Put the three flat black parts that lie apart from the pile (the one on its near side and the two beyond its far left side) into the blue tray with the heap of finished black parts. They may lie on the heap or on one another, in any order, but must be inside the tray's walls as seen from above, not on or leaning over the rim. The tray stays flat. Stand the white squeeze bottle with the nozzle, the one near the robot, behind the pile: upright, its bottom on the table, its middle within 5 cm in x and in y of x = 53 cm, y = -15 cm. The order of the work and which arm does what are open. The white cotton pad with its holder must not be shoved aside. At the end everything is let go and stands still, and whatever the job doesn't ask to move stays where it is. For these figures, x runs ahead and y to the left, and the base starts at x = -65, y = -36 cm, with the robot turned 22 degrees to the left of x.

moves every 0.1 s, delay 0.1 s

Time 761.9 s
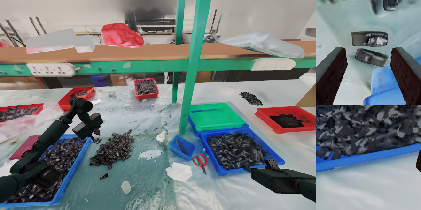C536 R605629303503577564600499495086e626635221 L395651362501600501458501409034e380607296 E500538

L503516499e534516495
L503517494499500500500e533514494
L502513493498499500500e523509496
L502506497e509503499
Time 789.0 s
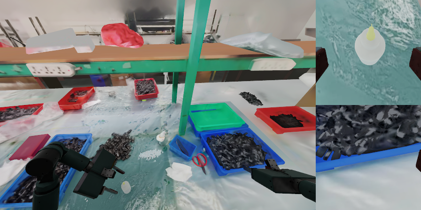C538 R606630301502577564600499497086e628636220 L456642290562578492487500401066e409640248 E500538

L508511498
L508511499
L509511499
L509511498
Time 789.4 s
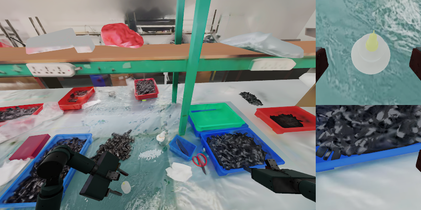C538 R606630301502577564600499497086e628636220 L460647289562578492487500401066e409641244 E500538

L506508498
L504506499
L504506500
L502503500500501499460
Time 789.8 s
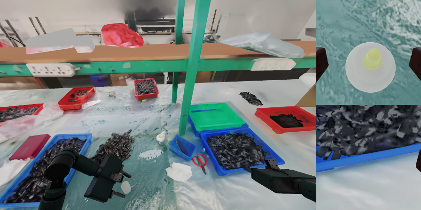C538 R606630301502577564600499497086e628636220 L462650289562578492487500401066e409642242 E500538

L500501499500501499460
L500500500500500500475
L500500500500500500492
L500500500500500500492
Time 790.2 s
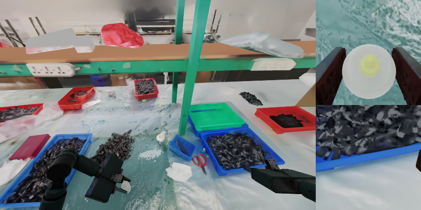C538 R606630301502577564600499497086e628636220 L463651288562578491485500401035e409642241 E500538

L500500500500500500492
L500488500
L500475500
L500470512
L500469523
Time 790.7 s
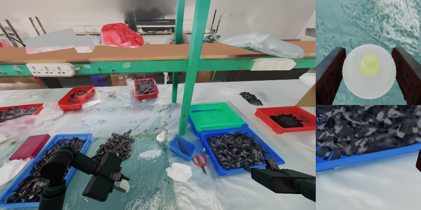C538 R606630301502577564600499497086e628636220 L462645289562578491486500401035e411640247 E500538

L500467527
L499467527
L499481515
L500495504
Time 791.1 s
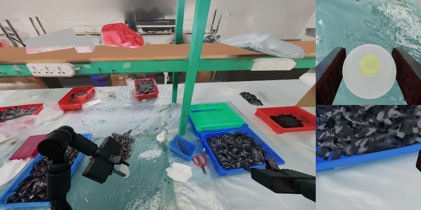C538 R606630301502577564600499497086e628636220 L462632299562578491485500401035e415634262 E500538

hold
hold
L502500504499498500490e500499502
L505501516498494500490e500497505
L507502531497489500490e498495510
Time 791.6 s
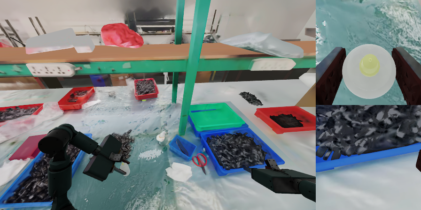C538 R606630301502577564600499497086e628636220 L463632301562578492488499401035e415633264 E500538

L508504546497484500490e497492514
L508506559497481500490e496490517
L504509569496478500490e495487520
L498511576497475500490e495486521
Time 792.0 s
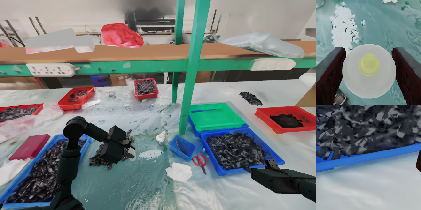C538 R606630301502577564600499497086e628636220 L467634323563578504514493401035e414629270 E500538

L492512581499474501490e495485521
L484513582501474502490e495483522
L478513579502475502490e495483520
L473512573503477502490e495483519
